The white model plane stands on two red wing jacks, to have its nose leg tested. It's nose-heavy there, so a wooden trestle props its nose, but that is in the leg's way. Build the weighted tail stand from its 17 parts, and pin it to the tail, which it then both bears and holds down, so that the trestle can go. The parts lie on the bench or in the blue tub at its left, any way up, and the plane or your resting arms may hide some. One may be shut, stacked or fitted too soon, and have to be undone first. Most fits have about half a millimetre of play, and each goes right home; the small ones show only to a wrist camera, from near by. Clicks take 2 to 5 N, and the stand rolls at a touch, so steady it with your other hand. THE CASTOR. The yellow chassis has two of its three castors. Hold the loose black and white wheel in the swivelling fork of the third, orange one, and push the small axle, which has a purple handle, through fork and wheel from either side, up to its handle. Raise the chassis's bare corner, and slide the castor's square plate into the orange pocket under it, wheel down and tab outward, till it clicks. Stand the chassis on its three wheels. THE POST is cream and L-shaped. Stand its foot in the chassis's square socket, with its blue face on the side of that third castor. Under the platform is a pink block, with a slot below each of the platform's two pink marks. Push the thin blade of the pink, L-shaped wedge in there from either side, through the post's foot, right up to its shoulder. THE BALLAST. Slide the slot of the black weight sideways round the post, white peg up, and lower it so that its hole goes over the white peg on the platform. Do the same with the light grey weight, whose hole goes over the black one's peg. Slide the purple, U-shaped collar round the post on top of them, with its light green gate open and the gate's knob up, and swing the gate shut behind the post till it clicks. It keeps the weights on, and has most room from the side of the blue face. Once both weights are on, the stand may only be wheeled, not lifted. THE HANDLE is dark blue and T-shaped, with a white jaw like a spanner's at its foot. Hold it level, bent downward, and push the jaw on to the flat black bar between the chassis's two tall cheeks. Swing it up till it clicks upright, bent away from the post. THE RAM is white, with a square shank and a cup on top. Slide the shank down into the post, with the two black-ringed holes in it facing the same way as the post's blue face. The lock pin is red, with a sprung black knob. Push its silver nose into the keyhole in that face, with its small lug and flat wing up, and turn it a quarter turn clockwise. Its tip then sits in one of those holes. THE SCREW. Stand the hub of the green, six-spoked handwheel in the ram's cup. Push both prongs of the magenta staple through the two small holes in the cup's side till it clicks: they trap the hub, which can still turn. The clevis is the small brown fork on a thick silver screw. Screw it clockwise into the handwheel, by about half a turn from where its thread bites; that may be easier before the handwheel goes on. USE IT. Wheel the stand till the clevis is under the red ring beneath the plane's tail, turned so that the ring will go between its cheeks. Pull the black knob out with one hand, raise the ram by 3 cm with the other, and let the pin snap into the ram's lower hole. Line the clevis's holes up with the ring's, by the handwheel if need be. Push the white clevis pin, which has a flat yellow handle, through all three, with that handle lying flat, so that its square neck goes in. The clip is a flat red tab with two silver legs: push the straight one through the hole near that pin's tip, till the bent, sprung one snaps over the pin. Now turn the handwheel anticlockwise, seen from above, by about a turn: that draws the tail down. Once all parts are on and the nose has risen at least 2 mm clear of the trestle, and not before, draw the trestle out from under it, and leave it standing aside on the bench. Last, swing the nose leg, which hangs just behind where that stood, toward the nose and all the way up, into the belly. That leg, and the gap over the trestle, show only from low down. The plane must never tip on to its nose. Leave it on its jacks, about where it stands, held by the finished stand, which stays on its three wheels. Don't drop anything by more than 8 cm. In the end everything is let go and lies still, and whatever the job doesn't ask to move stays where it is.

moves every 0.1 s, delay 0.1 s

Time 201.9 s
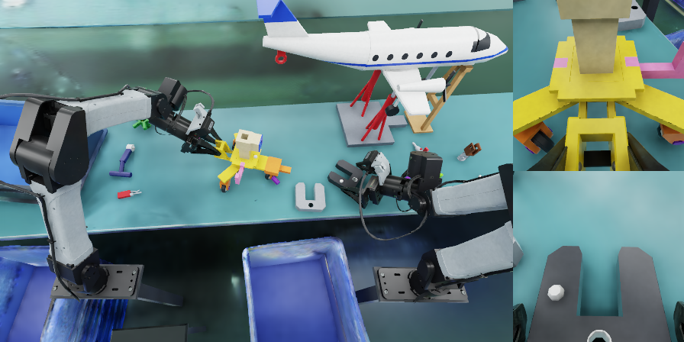C560 R568675345430550551558498581097 L475658358584550478474500403032

R499508501497502499500
R500506501497503499500
R500504502498503499500
R500504501498503499500
R501503501499503499500
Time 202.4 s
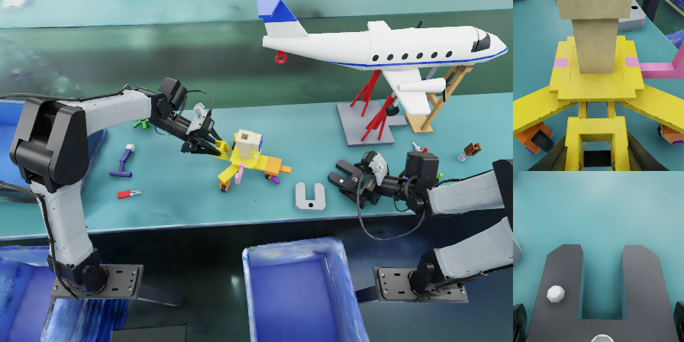C560 R567676345430551550558499581097 L475658358584550478474500403032

R501503501499503500485
R501504500498502500485
R501505498497501500493
R501504498
R501502498
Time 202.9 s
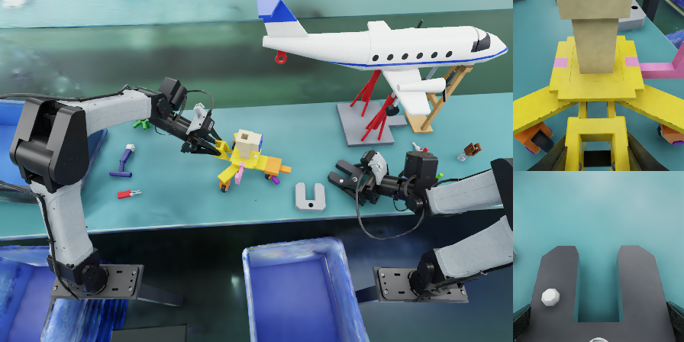C560 R567676346431551552560500580083 L475658358584550478474500403032

R500502499
R500501499500500500487
R500501499500500500487
R500501499500500500489
R500500499500500500489
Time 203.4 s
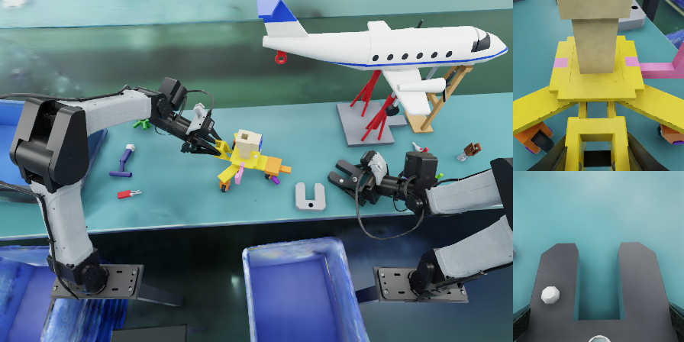C560 R567677346432552551560500580082 L475658358584550478474500403032

R500500499500500500489
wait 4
R499491495496500499490
R499482491493500499490
R486466494497498498490
R473454501504494497490
R456442511511490500490
R447430522516487504490
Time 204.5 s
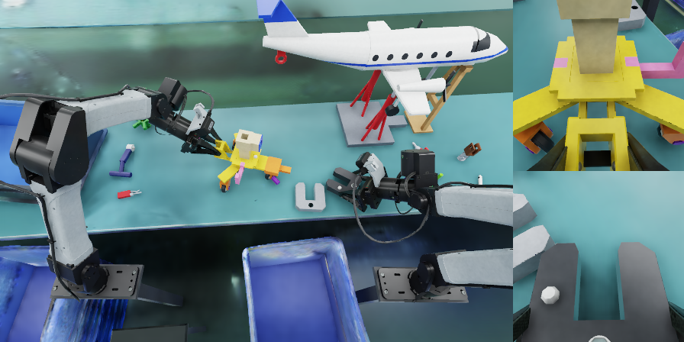C560 R563673338433562541557507582082 L475658358584550478474500403032

R460441522514490506490
R463452518511491507490
R463462516507491507490
R454462517506488508490
R462465517506490508490
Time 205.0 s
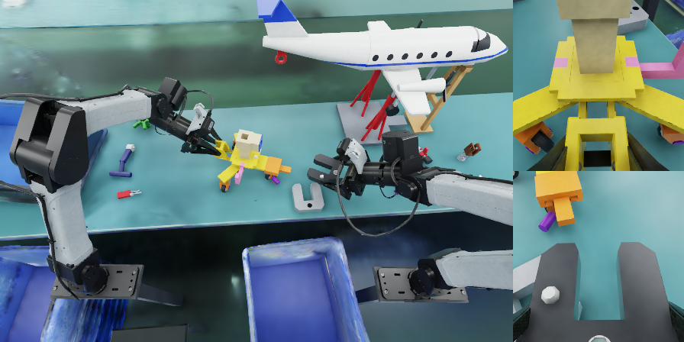C560 R547661343427558537546501589082 L475658358584550478474500403032

R460467515506490508490
R455468513506489508490
R448467514505488509490
R459468513506490509490
R461471512506492508490
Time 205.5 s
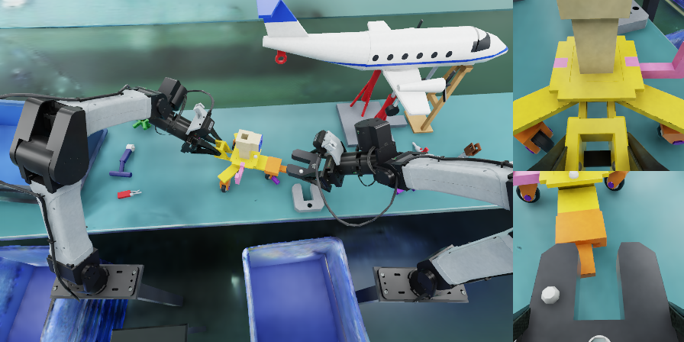C560 R532659346422556528535503594082 L475658358584550478474500403032

R460474510505493507490
R458474510505494507490
R463474512506496506490
R471474513506497506490
R475473513506498506490
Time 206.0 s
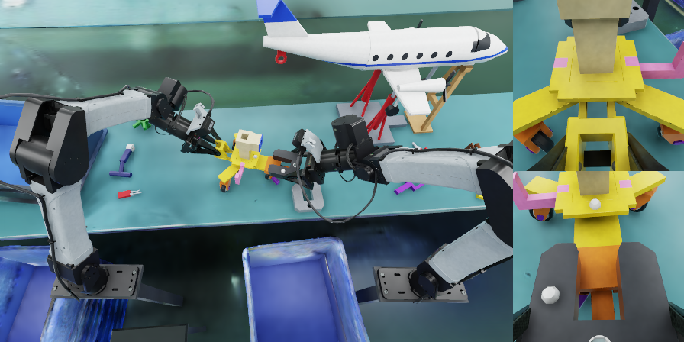C560 R520660346420555522529504596082 L475658358584550478474500403032

R477473512506498506490
R478472511506497506490
R479472511506497507490
R480473510506497507490
R480473509506497506490
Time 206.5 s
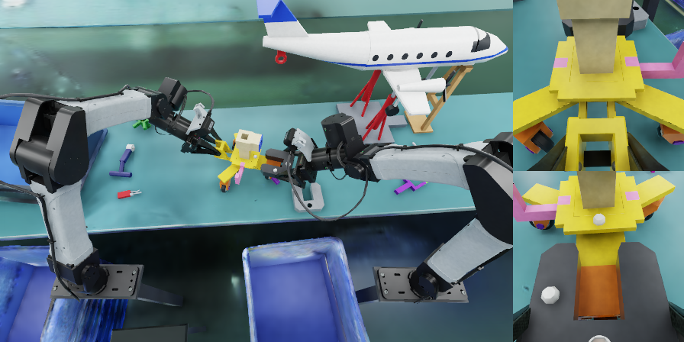C560 R516660347420556521528504596082 L475658358584550478474500403032

R479473509506497506490
R482472510506498506490
R485473509506498506490
R488473510506498506490
R488473510506498507490
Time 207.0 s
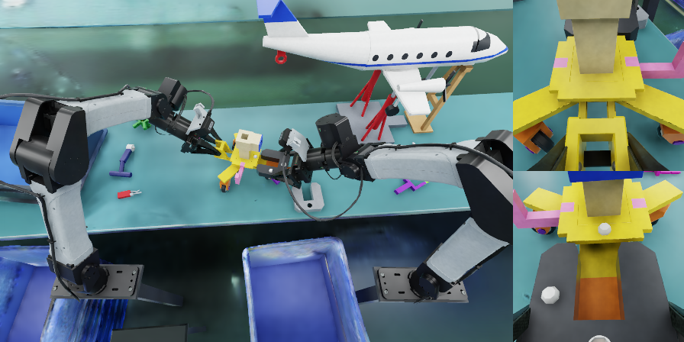C560 R513660347420556520527504596082 L475658358584550478474500403032

R488472509506498507490
R488472509506498507490
R490476507505498506490
R491477506504498505490
R492480504504498505490
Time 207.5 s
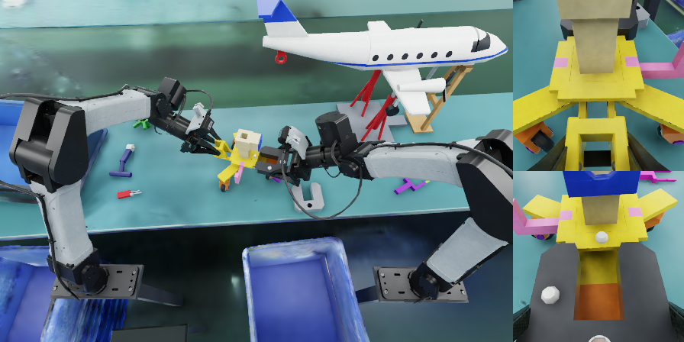C560 R512659348419554521527502596082 L474658359584550478475500403032

R493483503503498504490 L502500498
R494485502503498504490 L503500497
R494485502503498504490 L503500497
R494485501503498504490 L503500497
R494485501503498504490 L503500497
R494486501503498504490 L503500497
R495486501502498504490 L503500497
R495486501502498504490 L503500497
R495486501503498504490 L503500497
R495486501503498504490 L503500497
R495487501502498504490 L503500497
R495486501502498504490 L503500497
R495486501503498504490 L503500497
R495487501503498503490 L503500497
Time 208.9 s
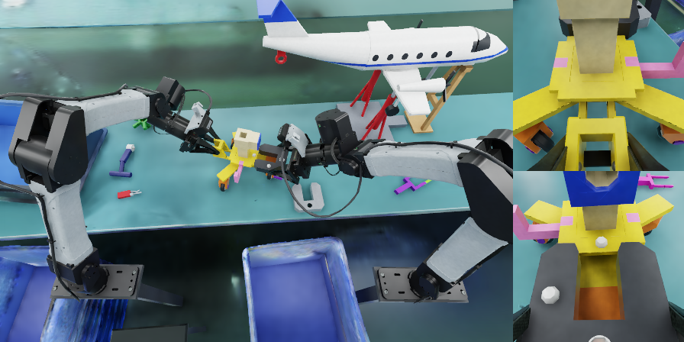C560 R512657349418553522527502596082 L474658359584550479476500403032

R495487501503498503490 L503500497
R495487501503498503490 L503500497
R495487501503498503490 L503500497
R495487501503498503490 L503500497
R495487501502498503490 L503500497
R495487501502498503490 L504500497
R495488500502498503490 L504500497
R495488500502498503490 L504500496
R495488500502498503490 L504500496
R493484503503498505490 L504500496
R492480505504497506490 L504500496
R490477507505496507490 L504500496
R488474508505496507490 L504500496
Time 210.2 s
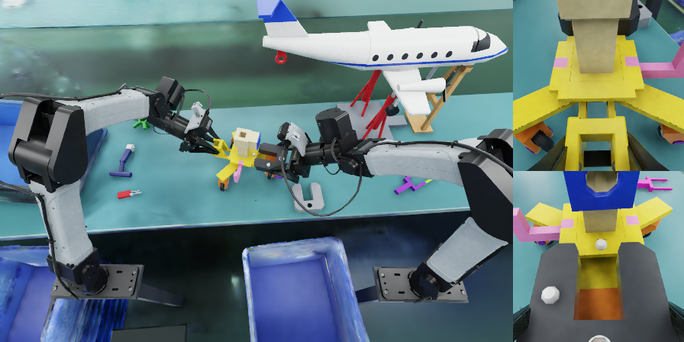C560 R511655350417551522526501597082 L474658359584550479476500403032

R493486504503497504490 L503500497
R503508497
R502507497
R502507497
R502507497
R502508497
R502507497
R502507497
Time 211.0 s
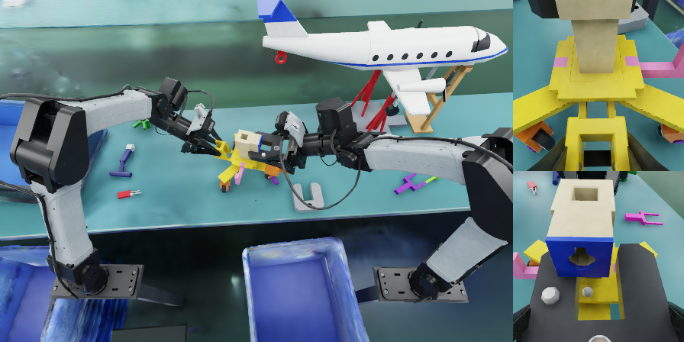C560 R507648352414545522524497597082 L475658358583550478474500403032

R502507497
R502507497
R502507497
R502507497
R502507497
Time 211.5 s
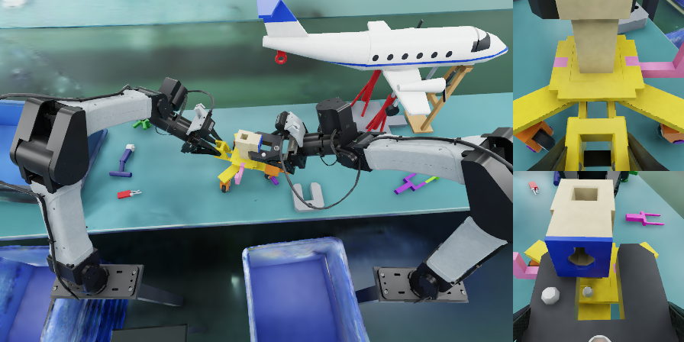C560 R507648352413545522523498597082 L475658358583550478474501403032

R502506497
R502506497
R502506498
R502506498
R503506498
R502505499
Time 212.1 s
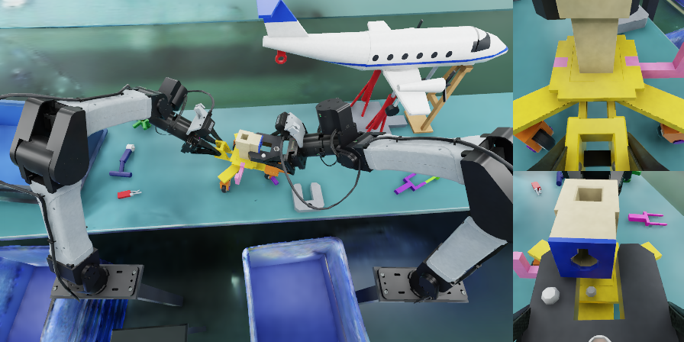C560 R507649352413544520522498598082 L475658358583550478474501403032

R502505501
R502503502
R502503502
R502503502
R502502502
R501501502
R501501501
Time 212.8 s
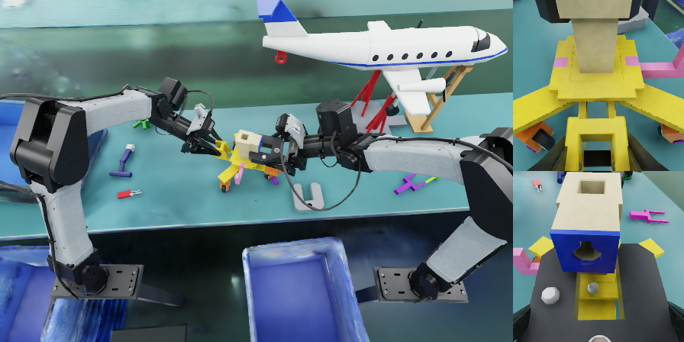C560 R508649351413545520522499597082 L475658358583550478474501403032

hold
hold
hold
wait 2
R500500497
R501501494
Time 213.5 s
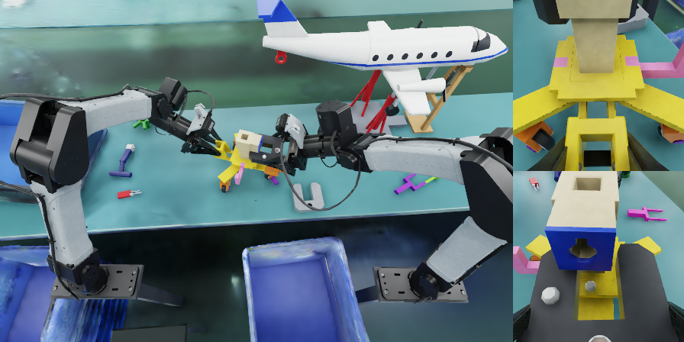C560 R508650352414546521523498597082 L475658358583550478474501403032

R501500492500501500490
R500497491
R499491495502501503490
R499486499503501504490
R499482502503502504490
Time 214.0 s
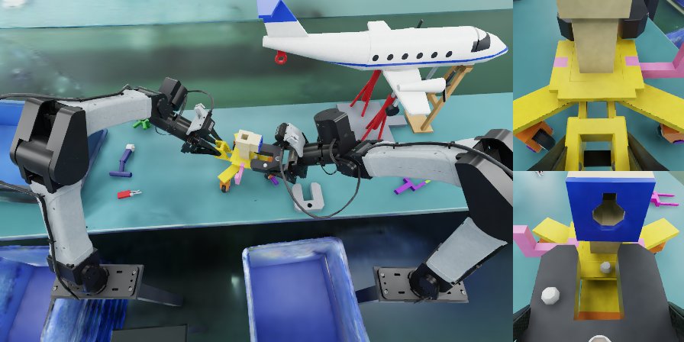C560 R509655348415549520523500597082 L475658358583550478474501403032

R499482502502502503490
R499482502502501503490
R499482501502501504490
R499484501502501503490
R499489500
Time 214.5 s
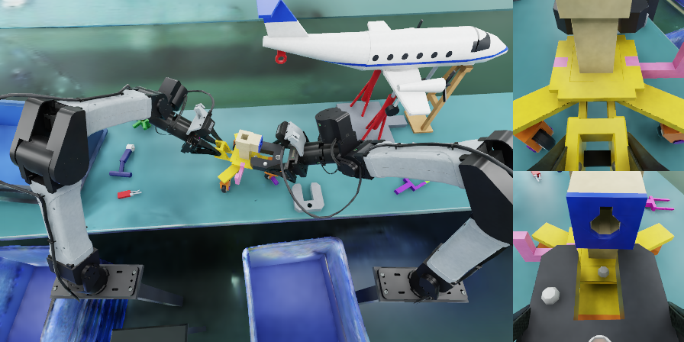C560 R509652348415547522524499597082 L475658358583550478474501403032

R499495500
hold
hold
hold
R501500503501501501490
R503499505
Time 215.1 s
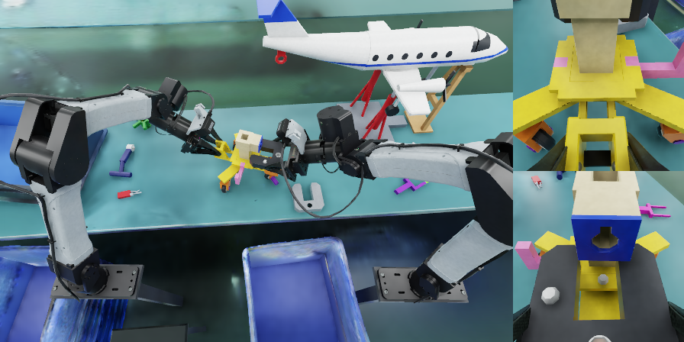C560 R508650349414546522524498597082 L475658358583550478474501403032

R503501504
R504503503
R503503502
R503503501
R503503501
R503503501
R502503500
R502503500
R502503500
R502502501
R501501501
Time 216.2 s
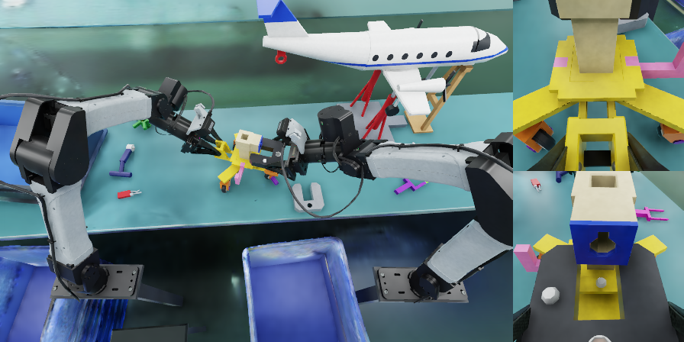C560 R508650349414545523525498597082 L475658358583550478474501403032

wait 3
R496501499
R493501500
R489501501
R486501503
R482501506
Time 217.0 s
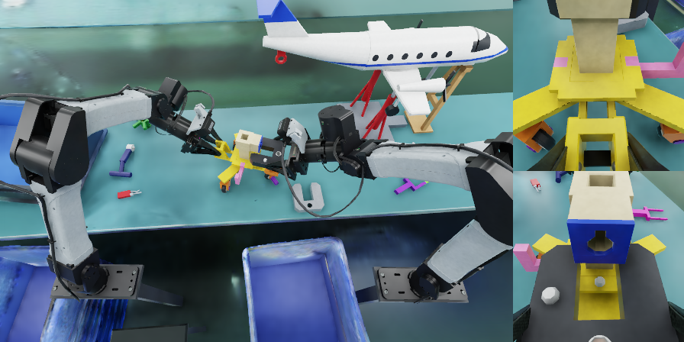C560 R509650349414545523525498597082 L475658358583550478474501403032

R479499507
R478496509
R478495509
R475494509
R474494507 L503500498
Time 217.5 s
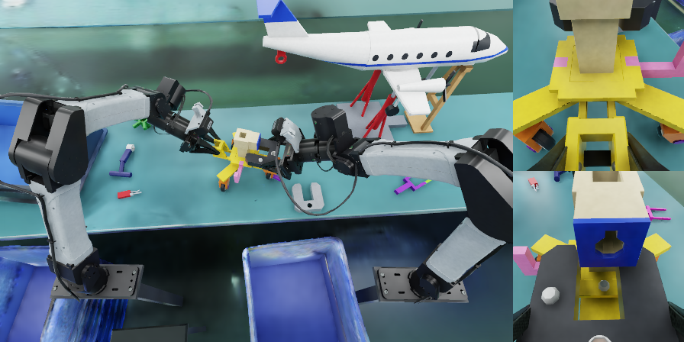C560 R505651350414546523525499597082 L474658359584550479476500403032

R472495506 L505500496
R470495505 L507500494
R469495504 L508500493500503499490
R469495502 L511500491501504499490
R469495500 L513500489501505499490
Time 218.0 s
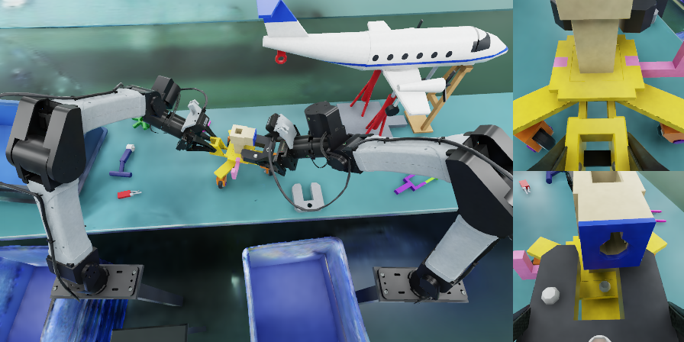C560 R502651353415547525527499596082 L471658362584551482479499402032

R468494499501498502490 L514500488501506499490
R467494498502497502490 L516500486501506499490
R466494498502496502490 L517499485501507499490
R468494496502496502490 L519500484500507499490
R469494495502496502490 L520499483501507499490
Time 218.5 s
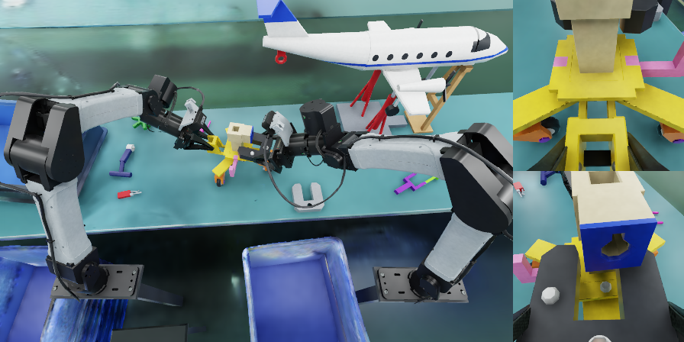C560 R500651355416547526529500596082 L469658363585551484481500402032

R471494493502496502490 L521499483501508499490
R471494493503495503490 L521499482500508499490
R471494493503495503490 L522499482500508499490
R471495493502495503490 L522499483501508499490
R471495493503495503490 L522499483501508499490
R471495493503495503490 L522499483501508499490
R471495493503495503490 L522499483501508499490
R471495493503495503490 L522499482501508499490
R471495493502495503490 L522499482501508499490
R471495493502495503490 L522499482501508499490
R471494493503495503490 L522499482500508499490
R471494493503495503490 L522499482500508499490
R500500500500500500490 L522499482501508498490
L522499482501508499490
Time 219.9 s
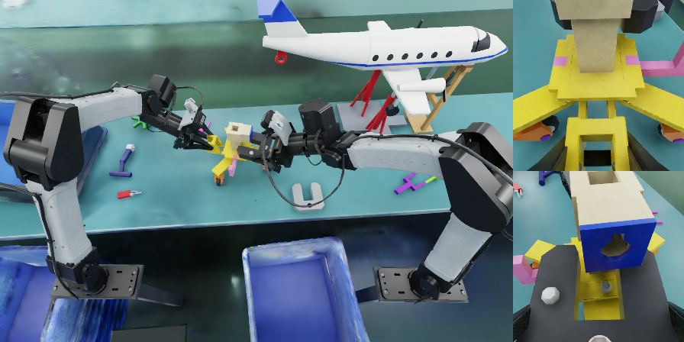C560 R500651355416548526530500595082 L469658364584551484482500402032

L522499482500508499490
R496499499 L515499487500506499490
R498498505502503500490 L506499496501503498490
R499498507502504500490 L498499503
R502499510502505499490 L494499507
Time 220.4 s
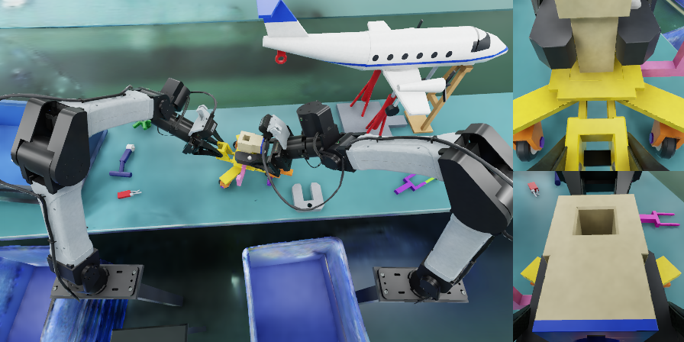C560 R498651352414547521524502597082 L476658357583551477473500404032

R502499510502504499490 L494499506
R503499509501504499490 L495499506
R503499508501503500490 L496499504
R503499508501503500490 L498499503
R502500507 L499499502
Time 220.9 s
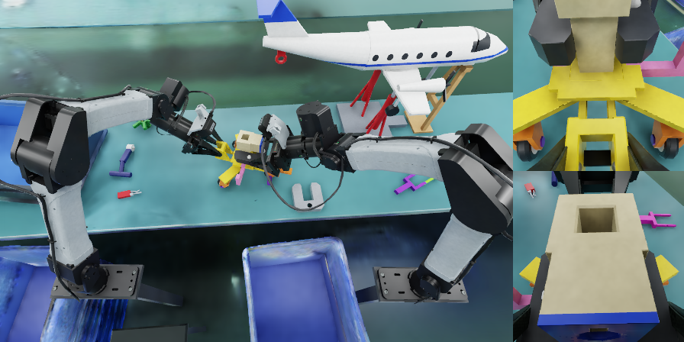C560 R498651352415547522526501597082 L476658358583551478474500404032

R502500506
R502500506
R502500505
R502500505
R502503505501501498490
R501507505502501497490
R500508505502500496490
R500509504502500496490
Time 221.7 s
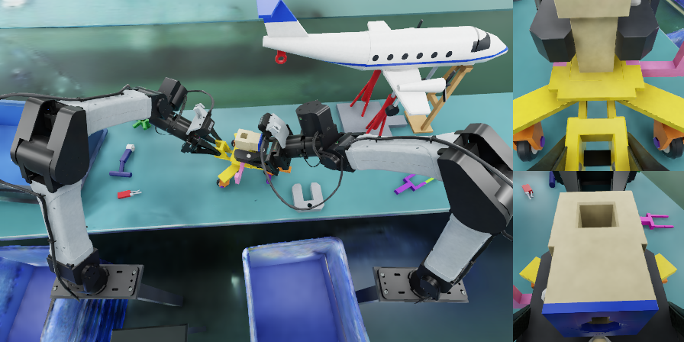C560 R498651353415547523526500596082 L475658359584550478474501403032

R500509505502499496490
R500509506501498497490
R499508505501500497490 L502499498
R498508504501502497490 L503499498
R497507503501503497490 L503499497
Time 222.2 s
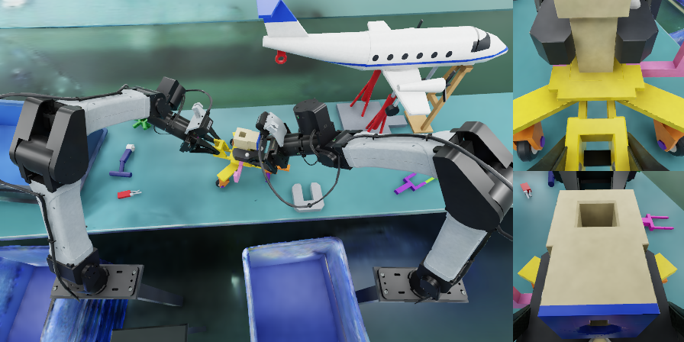C560 R497651354415547523526500597082 L474658359584550479475501403032

R496507502501504497490 L503499497
R496507503501503497490 L503500497
R496507503501501498490 L503500497
R496506504501499498490 L503500497
R496505505501498498490 L502500497
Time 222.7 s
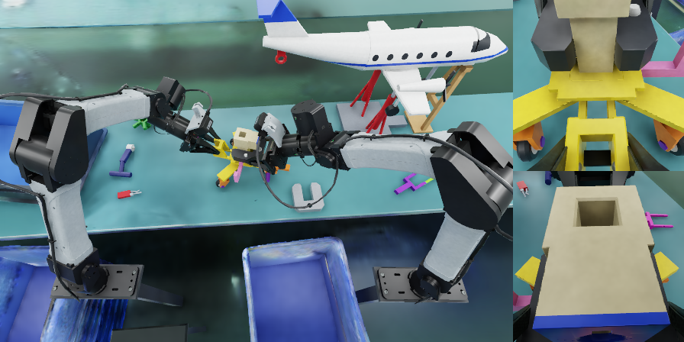C560 R496652354416548524527500596082 L474658360584550479475501403032

R494503504501497498490 L502500497
R493501503502497499490 L502500498
R493500504503499499490 L502500498
R494499504503501499490 L502500498
R493498504503501499490 L502500498
